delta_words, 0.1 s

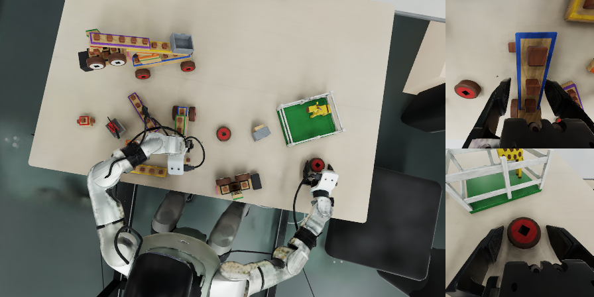R 331 920 8, 14 51 85, 99 1 -17, 71. L -136 890 71, -1 100 6, -100 -1 7, 52. Camera 935, 0 100 7, 100 0 0

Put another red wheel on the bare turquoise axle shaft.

R left 2 down 1 away 1 tipaway 0 open 1 L tipaway 0 close 1
